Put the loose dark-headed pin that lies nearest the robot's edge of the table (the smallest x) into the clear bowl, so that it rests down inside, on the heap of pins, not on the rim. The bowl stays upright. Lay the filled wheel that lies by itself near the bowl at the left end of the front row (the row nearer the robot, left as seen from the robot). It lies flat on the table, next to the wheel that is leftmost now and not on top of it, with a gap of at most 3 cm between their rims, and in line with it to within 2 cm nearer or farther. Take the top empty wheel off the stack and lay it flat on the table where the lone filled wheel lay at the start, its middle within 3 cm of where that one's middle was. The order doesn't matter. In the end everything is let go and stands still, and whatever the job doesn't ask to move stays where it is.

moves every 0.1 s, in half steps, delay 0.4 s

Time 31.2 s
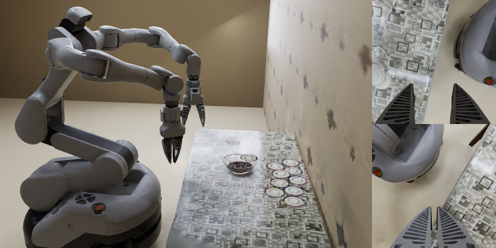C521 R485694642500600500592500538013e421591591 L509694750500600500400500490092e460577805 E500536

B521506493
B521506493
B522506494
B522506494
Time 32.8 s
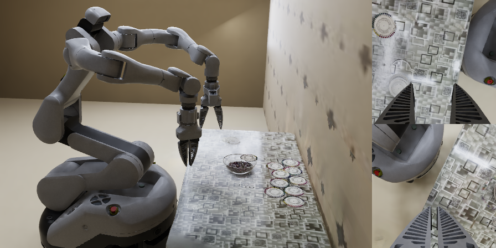C521 R502694635500600500594500533013e435591587 L532694742500600500400500495092e486577799 E500536

B521505493
B521505493
B521505493
B521505494
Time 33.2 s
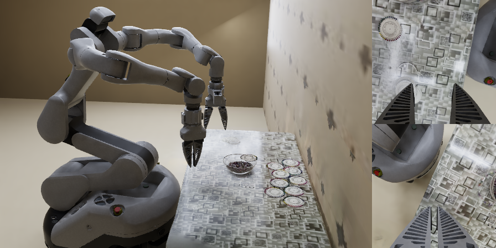C521 R507694634500600500595500532013e439591586 L538694740500600500400500496092e492577797 E500536

B521505494
B522505494
B522505494
B522505493
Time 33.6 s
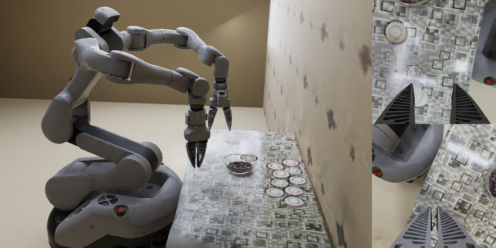C521 R510694632500600500595500531013e442591586 L542694738500600500400500498092e498577796 E500536

B522505493
B521505493
B521505494
B521504494
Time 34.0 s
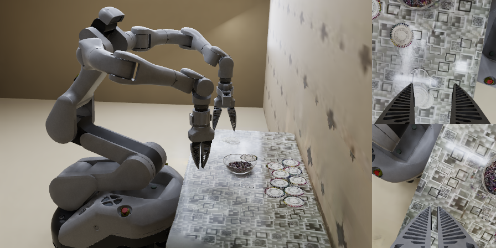C521 R514694630500600500595500530013e445591585 L548694736500600500400500499092e504577794 E500536

B521504494
B522504494
B522504494
B522504494
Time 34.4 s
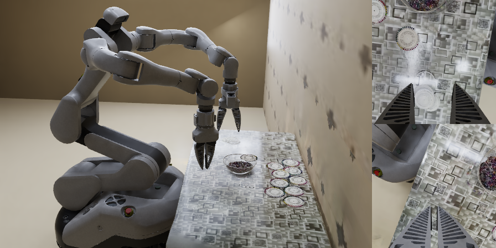C521 R519694628500600500596500529013e449591584 L554694733500600500400500500092e511577792 E500536

B522503493
B522503493
B522503493
B522503494
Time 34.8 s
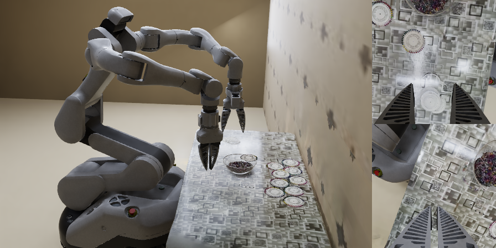C521 R523694627500600500596500528013e453591583 L559694731500600500400500501092e517577791 E500536

B517502496
B512500497
B508499499
hold
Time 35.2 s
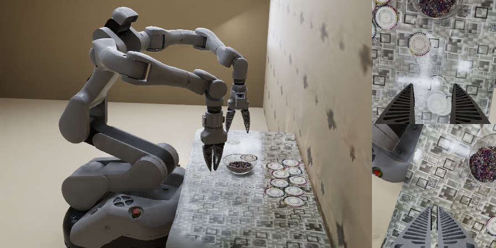C521 R527694625500600500596500526013e456591582 L564694729500600500400500503092e522577789 E500536

hold
hold
hold
hold
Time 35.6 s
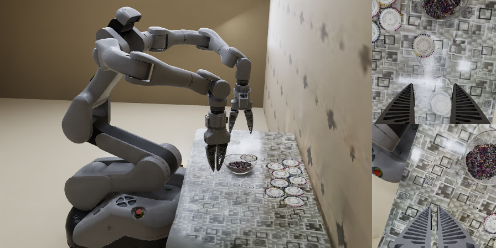C521 R529694624500600500597500526013e458591581 L567694728500600500400500503092e526577788 E500536

L502508487e509500484
L510530456499498504500e528504449
L522552420499496504500e544506405
L529562394501494502500e546508375
L533554386501494497500e538506365
L529542398500494494500e522504379
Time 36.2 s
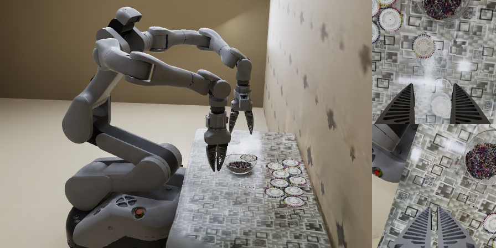C521 R529694624500600500597500526013e459591581 L567696726499600500400499502092e527577784 E500536

L521524429500496494500e509502420
L511506466e503502463
L501500491
hold
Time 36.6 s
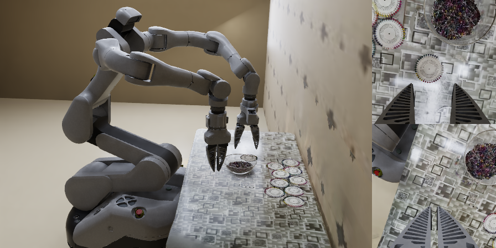C521 R529694624500600500597500526013e459591581 L572708707498600500400498496092e535578764 E500536

hold
hold
L499506498
L499510498
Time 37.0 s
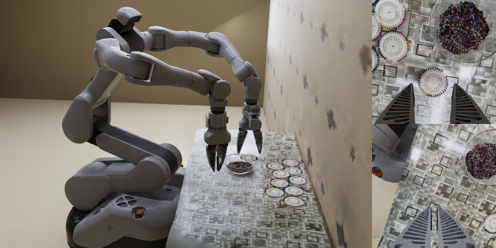C521 R529694624500600500597500526013e459591581 L575710701500600500400500495092e536579755 E500536

L499510498
L499510498
L499510498
L499508498e499492485
L499506498e501488485
L510498492
L507500495
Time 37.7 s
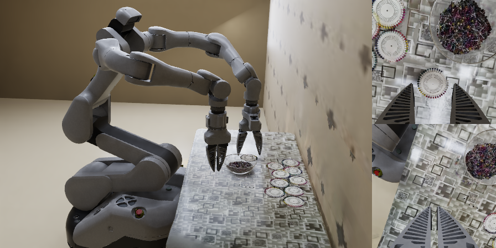C521 R529694624500600500597500526013e459591581 L574711701500600500400500495092e536579754 E500536

L501504497
L499506498
L499508498
L499508498
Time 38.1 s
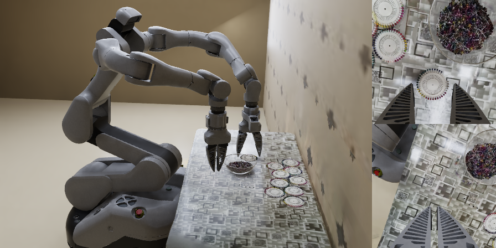C521 R529694624500600500597500526013e459591581 L574713701500600500400500495092e536578753 E500536

L499506498e500494487
L500506500e499492485
L506500494
L504502494
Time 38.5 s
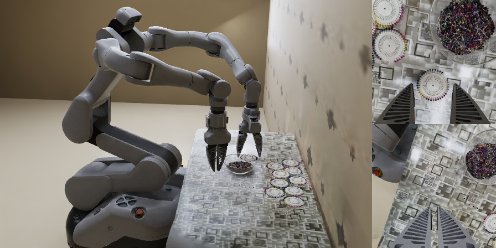C521 R529694624500600500597500526013e459591581 L575714700500600500400500495092e536578752 E500536

hold
hold
hold
hold
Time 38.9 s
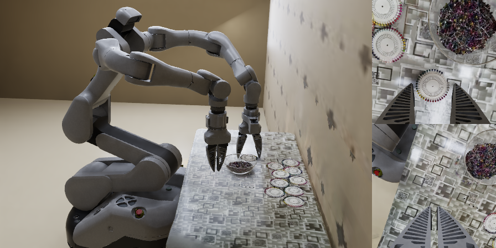C521 R529694624500600500597500526013e459591581 L575715700500600500400500495092e536578751 E500536

L498502501500500500495
L500500500500500500495
L500500500501500502494
L498500501501500502494
L500500500500502500494
L498500501500502500494
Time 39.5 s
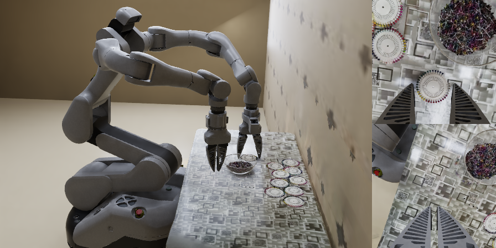C521 R529694624500600500597500526013e459591581 L575715700501600500400501495087e536578751 E500536

L498500501500500500494
L498500501500500500494
L500500500500500500494
L500502500502500499494
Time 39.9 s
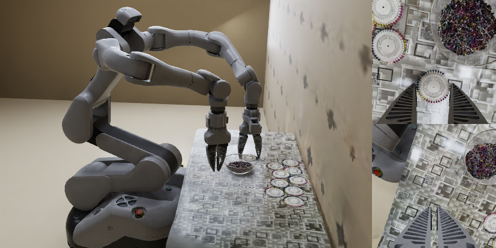C521 R529694624500600500597500526013e459591581 L575715700500600500400500495079e536578750 E500536

L501502502502500499494
L501500502500500500495
L501502502500500500507
L501490502
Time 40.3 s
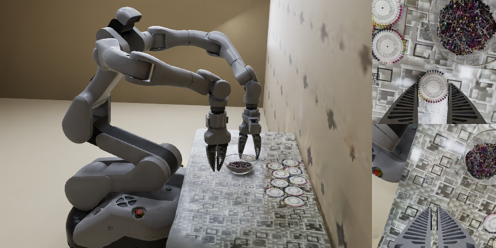C521 R529694624500600500597500526013e459591581 L575715700500600500400500496073e536578751 E500536

L501478502
L503468501
L501466502
L501466502
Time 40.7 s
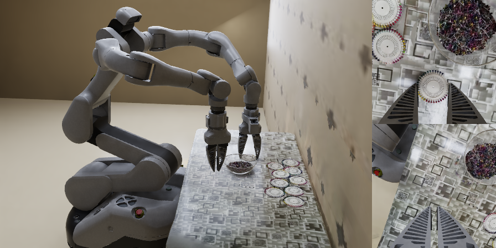C521 R529694624500600500597500526013e459591581 L574714700501600500400501496072e536577751 E500536

L503480501
L503490501e499486492
L501496502e498488490
L509492497
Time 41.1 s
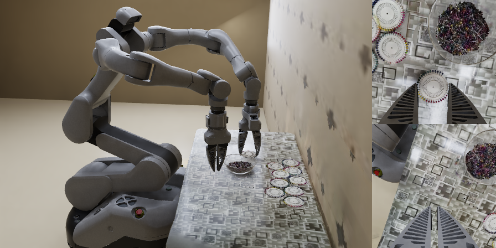C521 R529694624500600500597500526013e459591581 L574709700501600500400501496072e536574752 E500536

L508496497
L506498498
L504498499
hold
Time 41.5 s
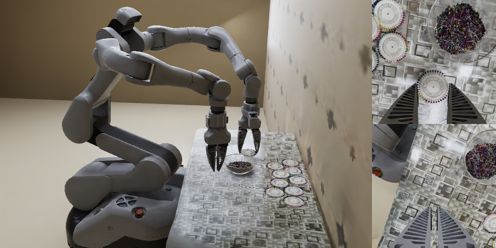C521 R529694624500600500597500526013e459591581 L574708700500600500400500496072e535572751 E500536

hold
hold
hold
hold
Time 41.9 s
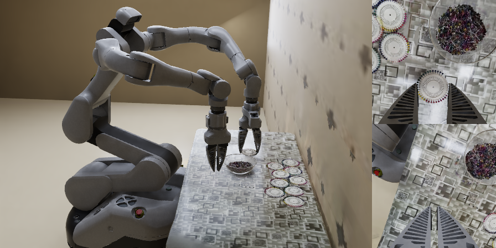C521 R529694624500600500597500526013e459591581 L574707700501600500400501496072e535572751 E500536

hold
L506504500e500502494
L526510495498498501500e502508482
L552514490497496499500e501516468
L569518492e501524455
L577518495497498499500e498530448
L579516501499498496500e495532446
L577508506501502496500e493532447
L561502510e491530452
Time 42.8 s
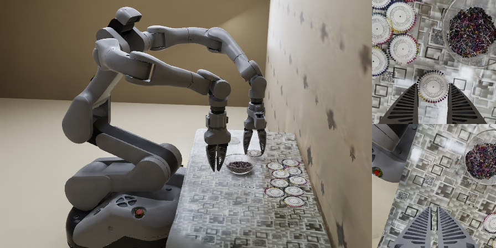C521 R529694624500600500597500526013e459591581 L584709699501600499400501494072e535574745 E500536

L546500511501502497500e493524462
L526500507e494514477
L507502502e498506490
hold
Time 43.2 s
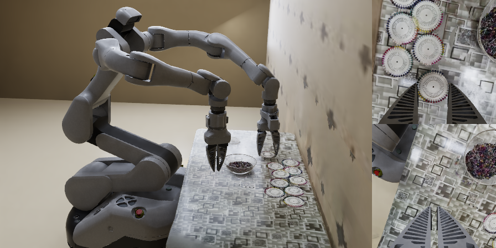C521 R529694624500600500597500526013e459591581 L598710700503600499400503494072e534579737 E500536

L497502499
hold
L497502499
hold
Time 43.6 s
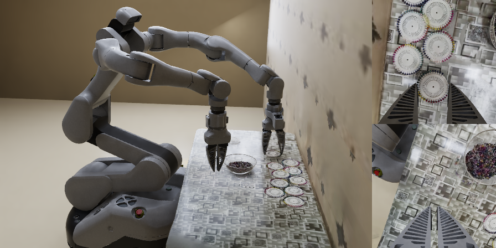C521 R529694624500600500597500526013e459591581 L604710702505600499400505495072e533582732 E500536

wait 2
L500504500
L500508500502502499500
L499508498
L502506499
L503506501
L503506501
L503506501
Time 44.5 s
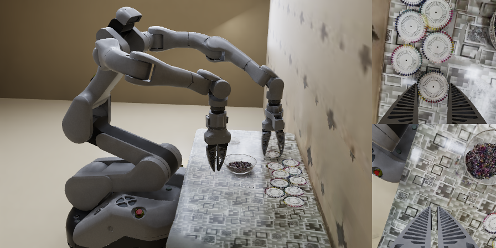C521 R529694624500600500597500526013e459591581 L603711701504600499400504495072e533582731 E500536

L503506501
L504506501
L505504502
L503506501
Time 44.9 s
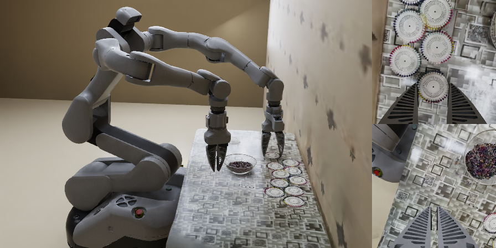C521 R529694624500600500597500526013e459591581 L603712701504600500400504495072e533583731 E500536

L503506501
L504506501
L504504501
hold
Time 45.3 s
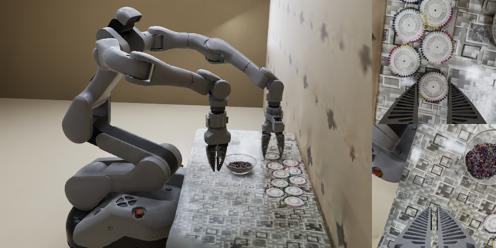C521 R529694624500600500597500526013e459591581 L603713701504600500400504495072e533584730 E500536

hold
hold
hold
hold
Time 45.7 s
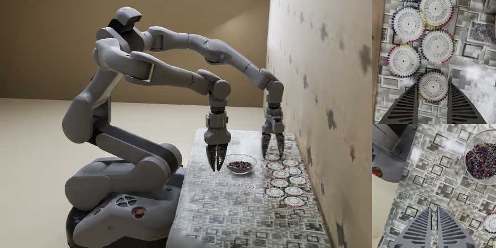C521 R529694624500600500597500526013e459591581 L603714701504600500400504495072e532585729 E500536

hold
L500500500500500500515
L500500500500500500515
L500500500500500500509
hold
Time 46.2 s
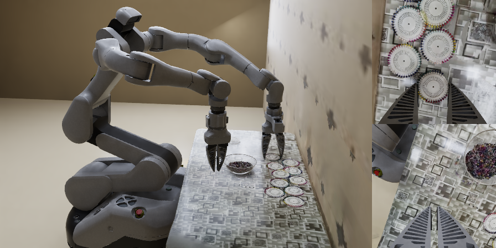C521 R529694624500600500597500526013e459591581 L603714701504600500400504495072e532585729 E500536

hold
hold
hold
L498488501
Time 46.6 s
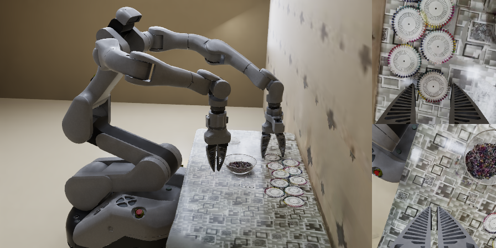C521 R529694624500600500597500526013e459591581 L603714701504600500400504495086e533585730 E500536

L497476503
L500470506
L498468507
L500478506
L502490506
L499498504
hold
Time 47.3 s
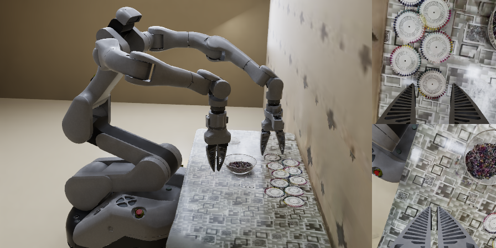C521 R529694624500600500597500526013e459591581 L603710701504600500400504496086e533581732 E500536

hold
hold
hold
hold
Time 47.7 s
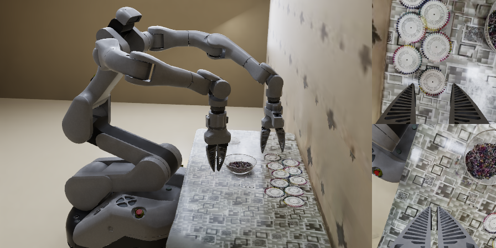C521 R529694624500600500597500526013e459591581 L603708702505600500400505496086e534579734 E500536

hold
L500500506e501500502
L501500527502500499500e504494516
L504496552506498498500e506488534
L501494578506496500500e508482552
L496494601508494499500e508476569
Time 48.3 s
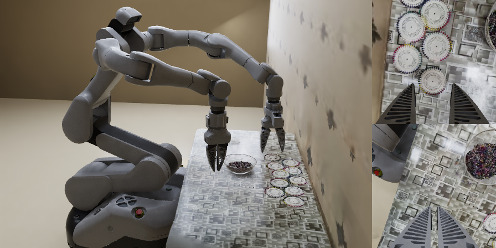C521 R529694624500600500597500526013e459591581 L602708703504600500400504495086e534578736 E500536

L487494616508494499500e506470585
L474494620506494500500e499468596
L461492621504494501500e492468605
L445494612503494501500e482470609
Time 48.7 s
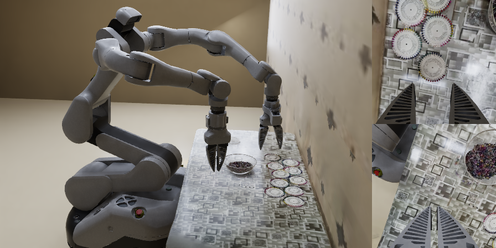C521 R529694624500600500597500526013e459591581 L602708717505600505400505493086e535575745 E500536

L431496597501494502500e474476610
L420496578499494503500e464482607
L414498557495496504500e459488602
L414498538492498503500e455492593
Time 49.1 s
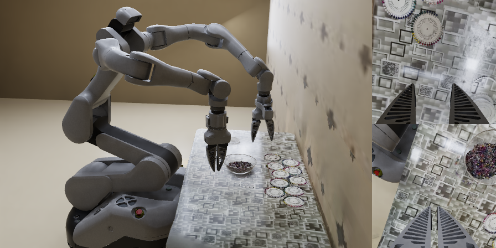C521 R529694624500600500597500526013e459591581 L594708739504600509401504490086e534570762 E500536

L418498519492498501500e454496583
L427494503491498499500e456500571
L439494497491500499500e461504557
L457494492492500501500e470504541
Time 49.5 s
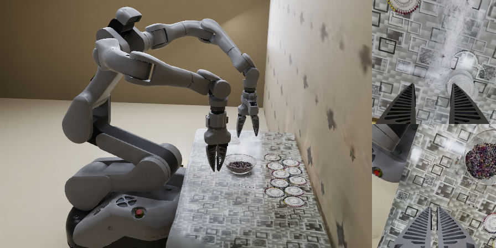C521 R529694624500600500597500526013e459591581 L575708754500600507401501487086e526567784 E500536

L478496493e483504523
L493498498e493502509
hold
hold
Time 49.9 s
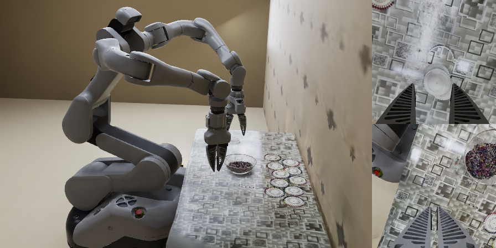C521 R529694624500600500597500526013e459591581 L562707754500600502401500487086e519567795 E500536

hold
hold
hold
hold
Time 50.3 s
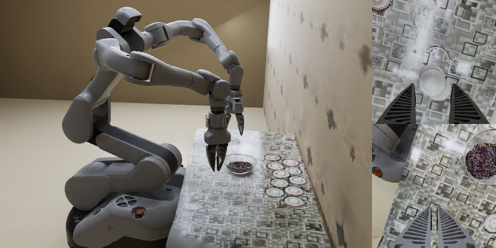C521 R529694624500600500597500526013e459591581 L560707753500600500401500486086e518567798 E500536

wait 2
L500504500500500500495
L500508500499500498495
L500510500
L499510498
L499510496
L501508496e509492488
